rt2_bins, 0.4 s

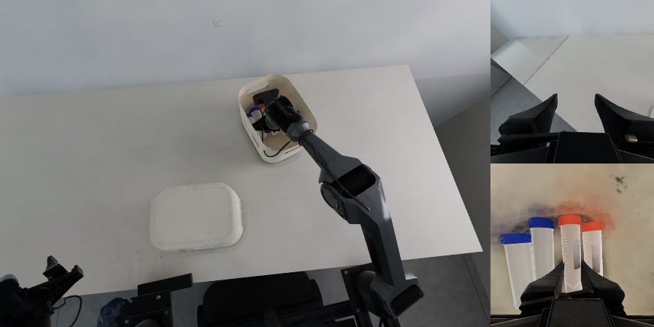R 540 -159 19, 32 -12 -94, 5 -99 14, 28. L 194 436 240, 64 51 -57, 43 -85 -28, 70. Camera 181 9 733, 31 -6 -95, -19 -98 0

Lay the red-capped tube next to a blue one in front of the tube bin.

0 130 128 140 128 126 128 197 128 127 128 129 128 127 76
